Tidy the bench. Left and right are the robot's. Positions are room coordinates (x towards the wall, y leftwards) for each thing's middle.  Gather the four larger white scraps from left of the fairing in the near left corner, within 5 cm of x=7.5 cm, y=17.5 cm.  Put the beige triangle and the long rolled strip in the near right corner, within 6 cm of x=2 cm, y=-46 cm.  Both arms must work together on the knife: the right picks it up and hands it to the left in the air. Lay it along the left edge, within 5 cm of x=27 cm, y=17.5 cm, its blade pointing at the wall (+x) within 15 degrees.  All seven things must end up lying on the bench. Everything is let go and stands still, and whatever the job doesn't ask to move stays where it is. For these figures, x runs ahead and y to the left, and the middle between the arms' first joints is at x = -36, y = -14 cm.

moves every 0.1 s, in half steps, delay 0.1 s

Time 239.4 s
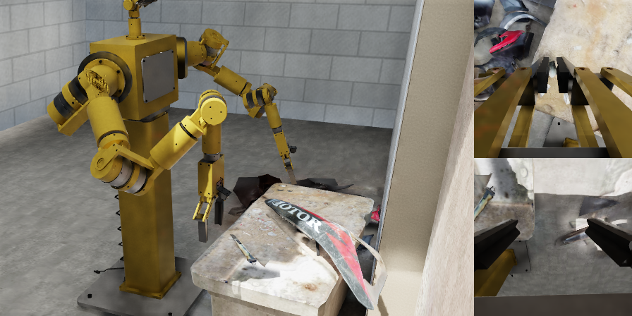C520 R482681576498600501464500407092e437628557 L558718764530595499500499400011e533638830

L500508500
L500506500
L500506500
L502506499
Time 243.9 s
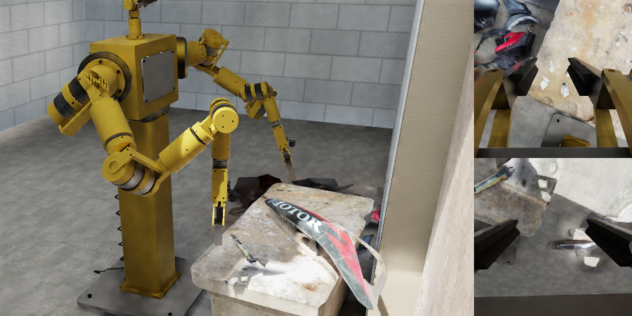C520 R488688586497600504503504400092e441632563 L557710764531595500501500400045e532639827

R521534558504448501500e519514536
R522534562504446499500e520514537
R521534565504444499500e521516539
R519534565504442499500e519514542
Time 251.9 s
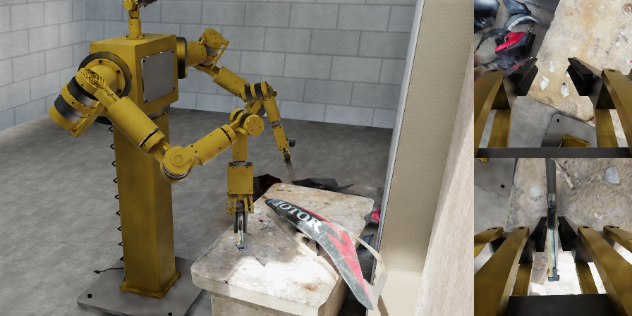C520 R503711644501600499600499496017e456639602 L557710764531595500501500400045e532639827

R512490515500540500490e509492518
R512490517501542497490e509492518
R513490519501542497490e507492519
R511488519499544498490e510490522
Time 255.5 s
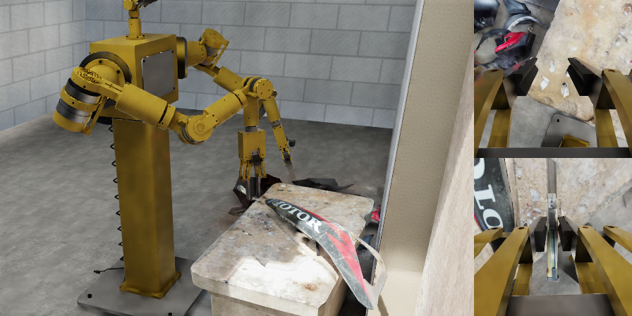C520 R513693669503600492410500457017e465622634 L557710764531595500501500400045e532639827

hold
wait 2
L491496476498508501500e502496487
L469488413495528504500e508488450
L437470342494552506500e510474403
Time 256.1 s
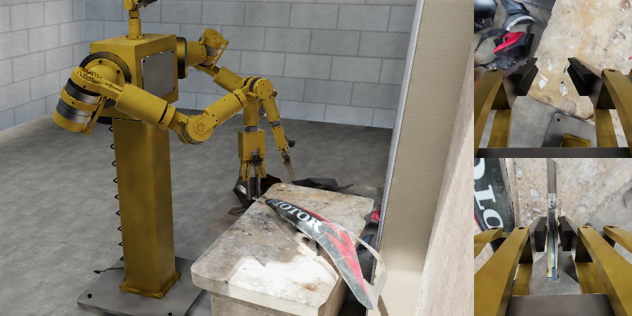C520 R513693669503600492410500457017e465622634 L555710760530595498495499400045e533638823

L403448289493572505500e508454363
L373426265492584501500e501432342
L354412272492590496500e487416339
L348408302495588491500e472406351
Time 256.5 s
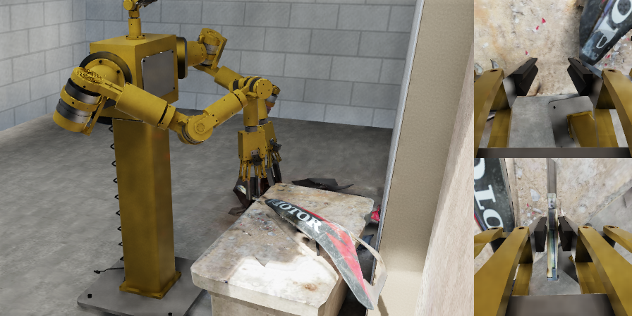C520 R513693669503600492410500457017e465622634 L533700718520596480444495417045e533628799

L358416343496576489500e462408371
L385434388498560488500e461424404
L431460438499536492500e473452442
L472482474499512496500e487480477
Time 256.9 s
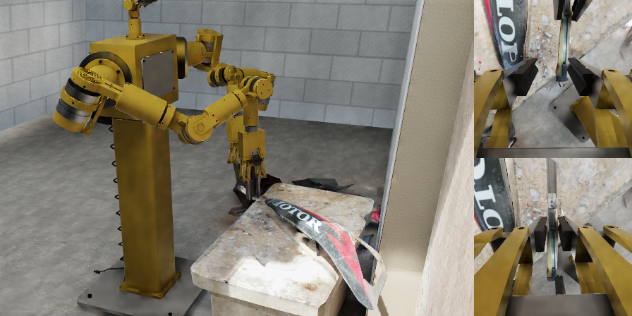C520 R513693669503600492410500457017e465622634 L507686690513594470411498455045e527613776

L496496495
L500500500
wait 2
R500488500
R500476500
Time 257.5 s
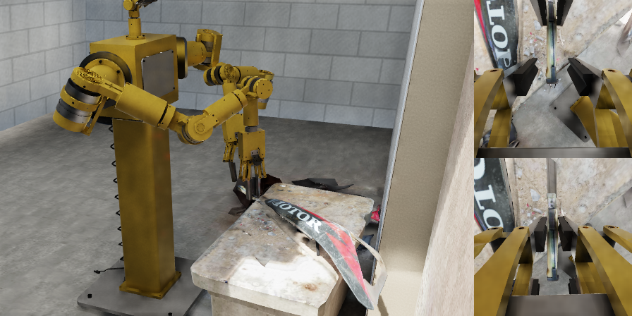C520 R513692669503600492410500457017e465621634 L504685688513594469409499458045e526611773

R501472502
R501470502
R500470500
R501470502
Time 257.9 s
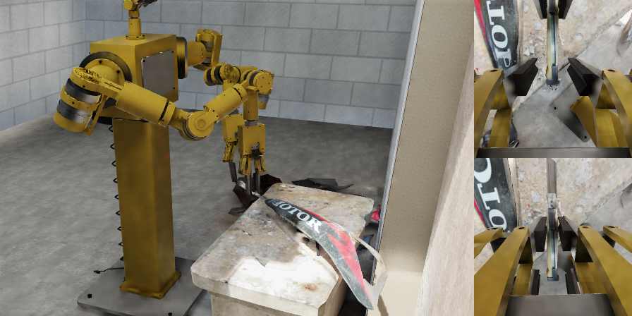C520 R513687669503600492410499457017e466618634 L504685688513594469409499458045e526611773

R501474502
R501484502e505486492
R500496500e505492490
R502498495
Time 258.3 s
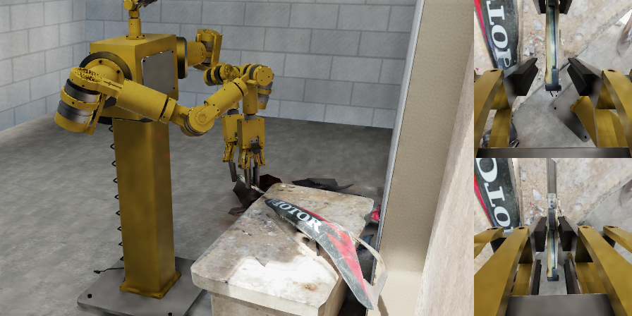C520 R512682670503600492410500457017e467616634 L504685688513594469409499458045e526611773

hold
hold
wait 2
L500500500500500500460
L500500500500500500460
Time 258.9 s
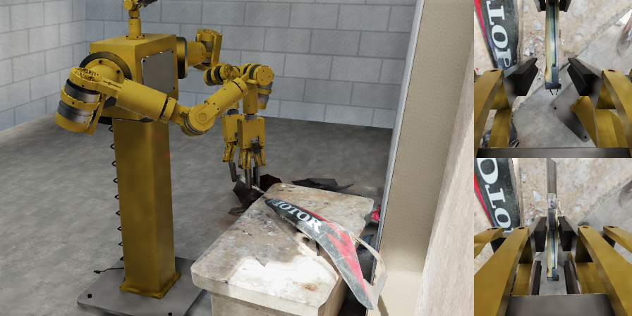C520 R513682670504600492410500457017e467615633 L504685688513594469409499458040e526611773

L500500500500500500467
L498500501500500500480
L500500500500500500480
L500500500500500500480
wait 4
R500500500500500500540
R500500500500500500540
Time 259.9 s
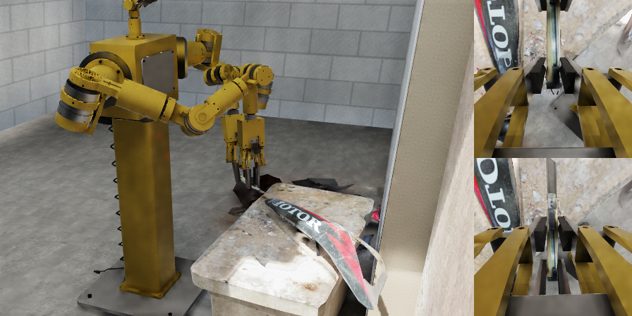C520 R513682670503600492410500457019e467615633 L505685688513594469409499458021e526611773

R500500500500500500538
R500500500500500500518
hold
hold
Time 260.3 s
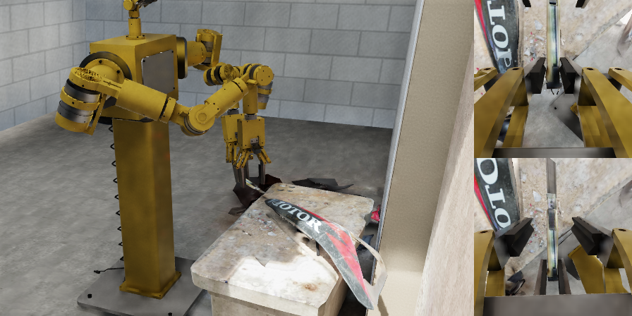C520 R513682670503600492410500457058e467615633 L505685688513594469410499457021e526611773

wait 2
R499490503
R499476503
R501470502
R501470502
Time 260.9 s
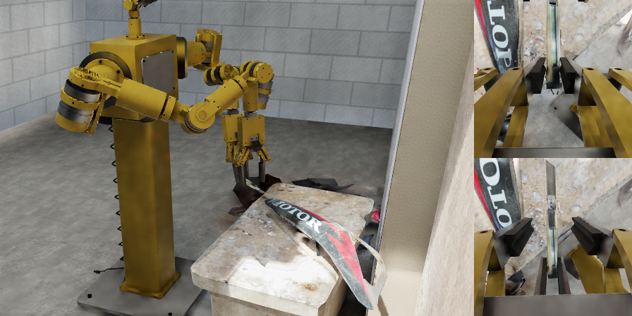C520 R513680669503600492409500458058e468613634 L505685688513594469410499457021e526611773

R499470503
R499470504
R499470504
R501482502e505480492
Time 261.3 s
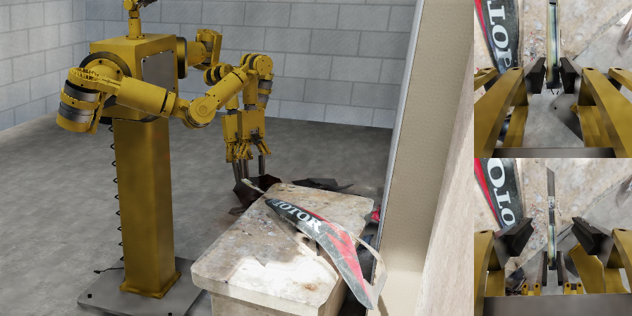C520 R513674670503600492409500458058e468610634 L505685688513594469410499457021e526611773

R501494502e505488490
R502498495
hold
hold
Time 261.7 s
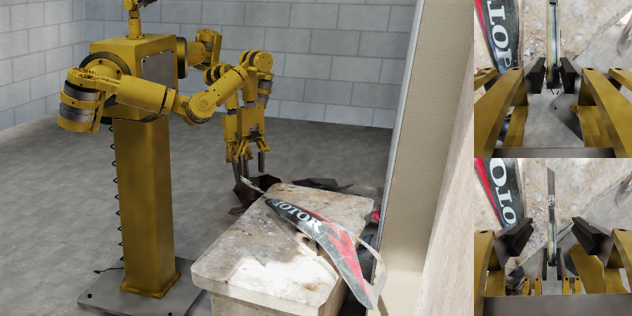C520 R512672670503600492410500457058e469607634 L505685688513594469410499457021e526611774

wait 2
L521506505501494502490e509506512
L578526523500478506490e526524542
L653552558500456511490e546548586
L713582608502440512490e554566625
L744604663504432511490e548570651
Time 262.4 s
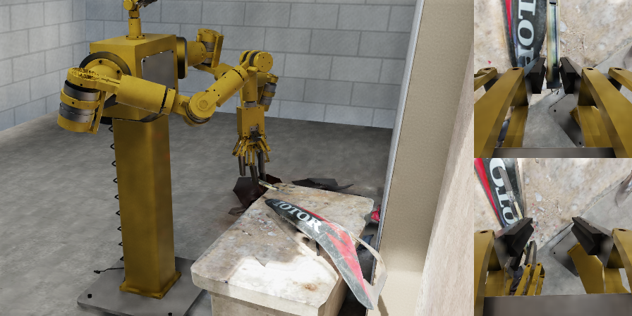C520 R512672670503600492410500457058e469607634 L526691695515595472421495439021e531616784

L648570617505458507490e527542599
L640570645508456504490e516534598
L667580693509448501490e512536623
L662582720513448500490e507532627
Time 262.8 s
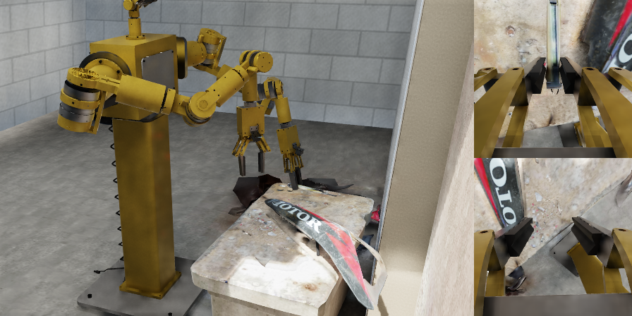C520 R512672670503600492410500457058e469607634 L563707724520596481448494415021e537626806

L595550653510468498490e499518581
L536520566504486499490e499506532
L507506514
hold
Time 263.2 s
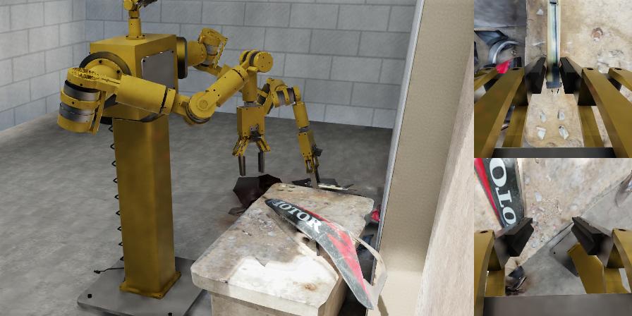C520 R512672670503600492410500457058e469607634 L580715749524597491466499406021e538629822

hold
hold
L500506500
L500510500
L500512500
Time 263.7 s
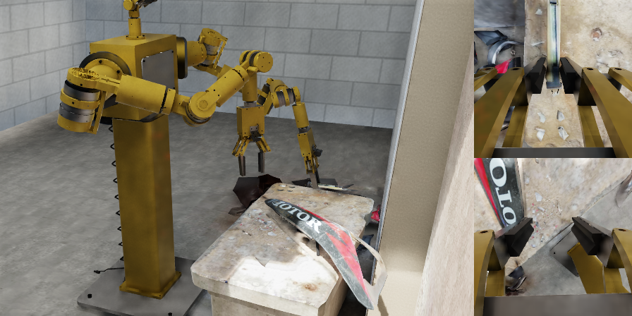C520 R512672670503600492410500457058e469607634 L580716749524597490466499406021e538630822

L500510500
L500510500
L499508498
L500506500
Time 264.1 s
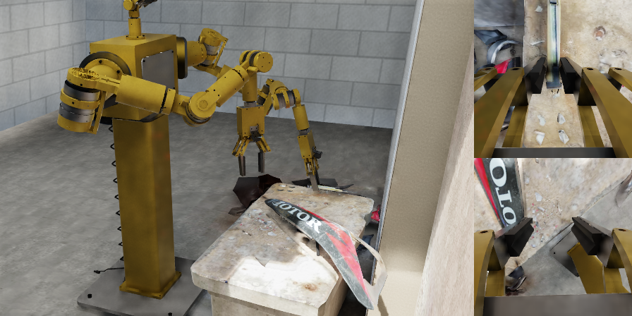C520 R512672670503600492410500457058e469607634 L581718749524597490466499406021e537630822

L500506500
L500508500
L500508500
L500506500
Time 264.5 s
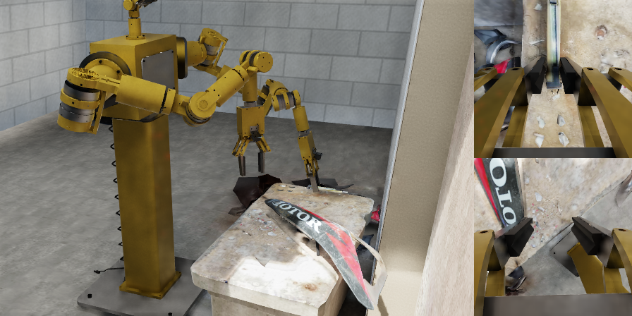C520 R512672670503600492410500457058e469607634 L581719749524597490466499406021e537631822

L500504500
L500504500
L500506500
L500506500
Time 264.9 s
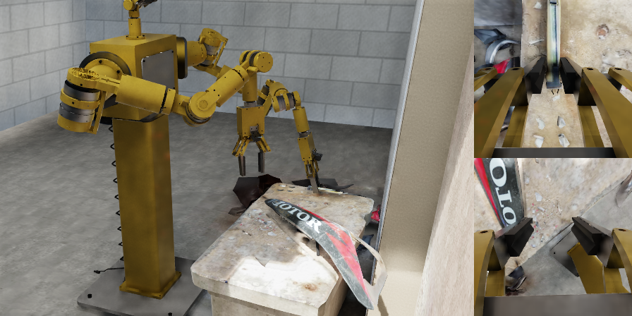C520 R512672670503600492410500457058e469607634 L581720749524597490467499406021e537631822

L500506500
L500504500
L500504500
L500506500
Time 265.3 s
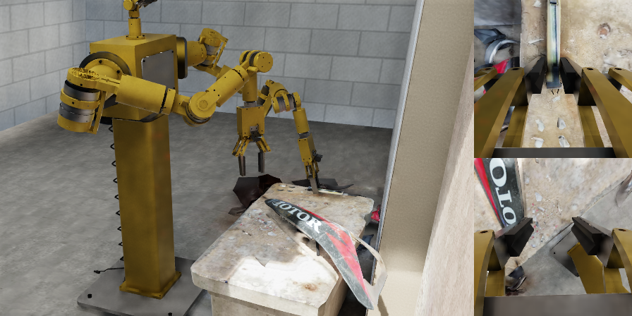C520 R512672670503600492410500457058e469607634 L581721749524597490467499406021e537632822

L500506500
hold
hold
hold
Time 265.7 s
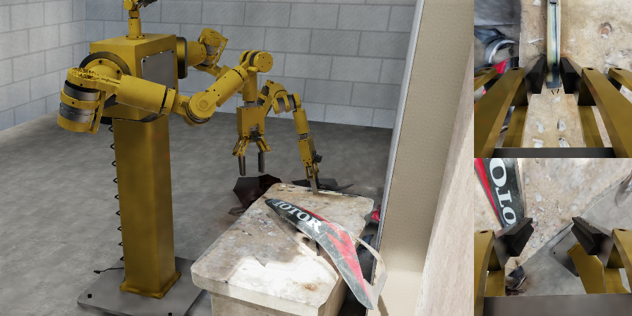C520 R512672670503600492410500457058e469607634 L581722749524597491467499406021e537632822

hold
L500500500502500499540
L500500500502500499540
L499498498500500500535
L500498500500500500515
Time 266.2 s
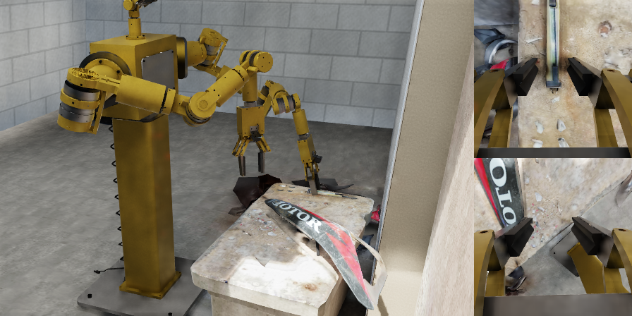C520 R512672670503600492410500457058e469607634 L581722749524597491466499406051e536632821

L496488501
L494476502
L494470500
L494470502
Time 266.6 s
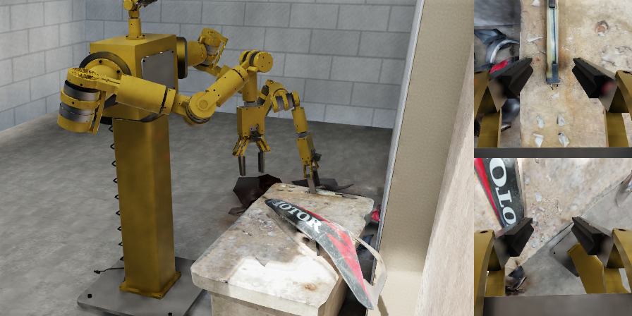C520 R512672670503600492410500457058e469607634 L580720749524597491466500406059e537631822

L496472499
L496472501
L494470502
L494470502
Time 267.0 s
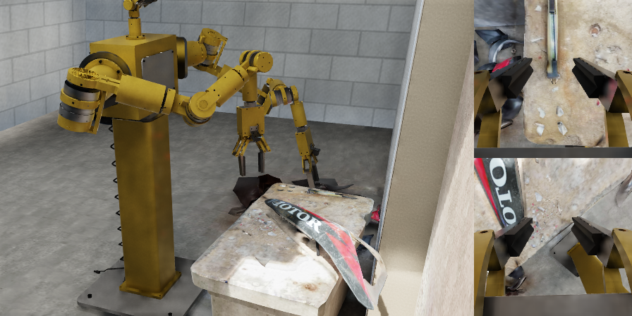C520 R512672670503600492410500457058e469607634 L578714749524597491466500406059e538629822

L494470500
L494470500
L498482501
L502494499
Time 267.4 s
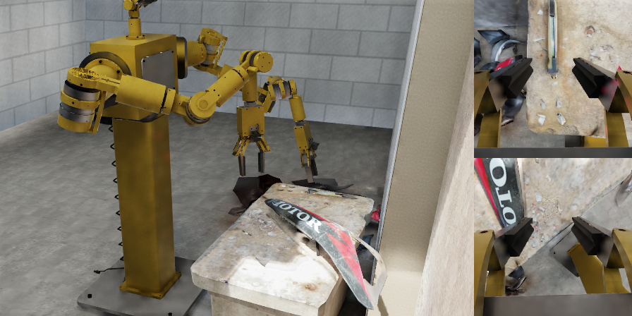C520 R512672670503600492410500457058e469607634 L577709750524597491466500406059e539628823

hold
hold
R507512489503502501500e500508489
R523548458507510502500e501530457
R537592414510520505500e499556420
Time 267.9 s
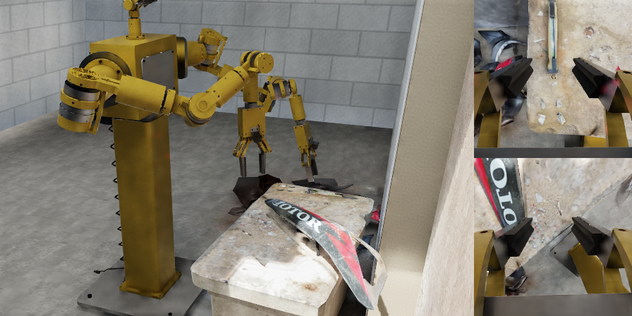C520 R514674669503600494409501459058e469609630 L577708750524597491466500406059e539627823

R540630364509528507500e489574391
R532650329508534505500e475584371
R516652307506536504500e460584366
R500638305501532504500e451570377
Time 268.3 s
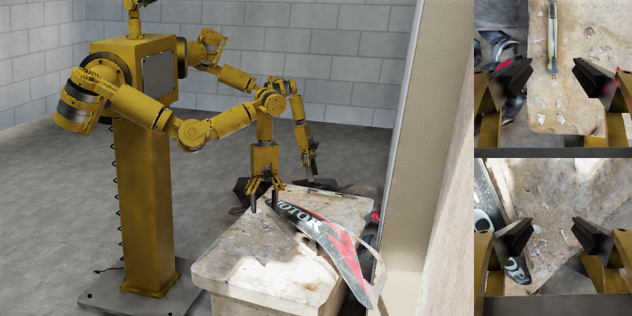C520 R522699642501600501403501477058e466623610 L577708750524597491466500406059e539627823

R486608333497526503500e452550402
R485566388496518501500e467530438
R491528450498506501500e484514472
R495508487
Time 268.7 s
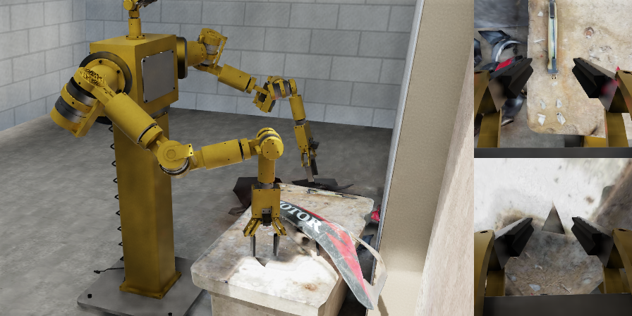C520 R521718614500600500400500493058e459632593 L577708750524597491466500406059e539627823

hold
hold
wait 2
R500504500500500500491
R500508500500500500491
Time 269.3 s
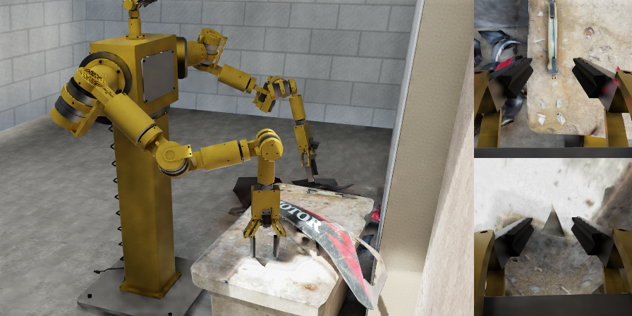C520 R521718614500600500400500493057e458632592 L577708750524597491466500406059e539627823

R500508500500500500493
R500508500
R500508500
R500508500
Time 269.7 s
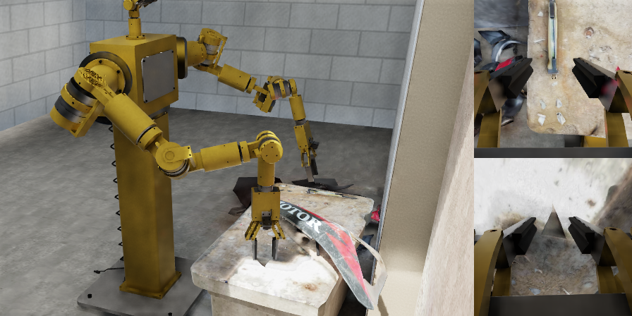C520 R521720614500600500400500493050e458633592 L577708750524597491466500406059e539627823

R500506500
R500506500
R500506500
R500504500
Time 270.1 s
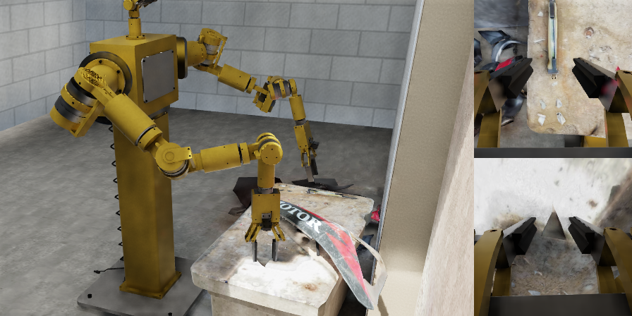C520 R521721613500600500400500493050e458633593 L577708750524597491466500406059e539627823

R498504501
R500506500
R500506500
R500504500
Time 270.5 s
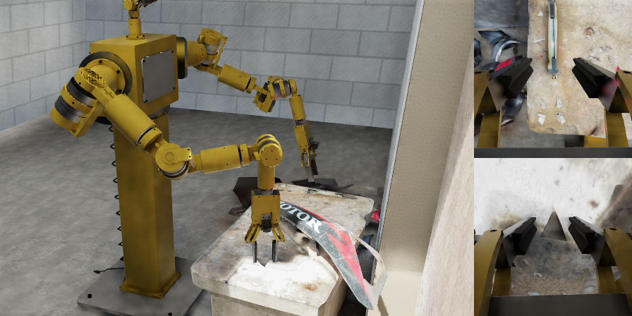C520 R521722613500600500400500493050e457634593 L577708750524597491466500406059e539627823

R500504500
R500506500
R499506498
hold
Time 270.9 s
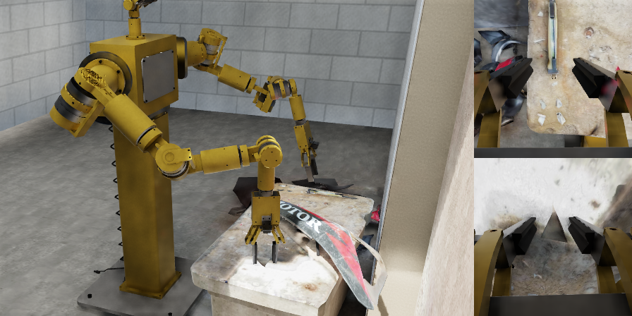C520 R521723613500600500400500493050e457634593 L577708750524597491466500406059e539627823

hold
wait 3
R498500501500500500495
R500500500500502500495
R500500500500502500492
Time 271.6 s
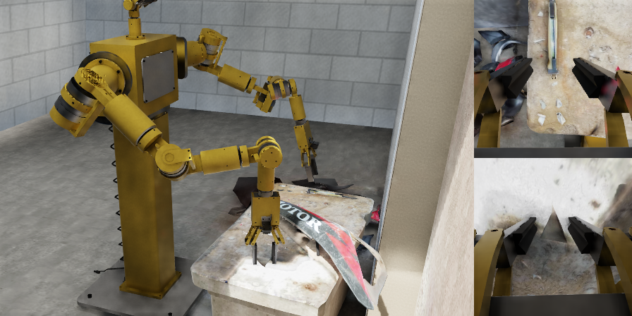C520 R521723613500600500400500493047e457634593 L577708750524597491466500406059e539627823

R501500502500500500492
R500500500500500500492
R500500500500500500492
R500500500500500500492
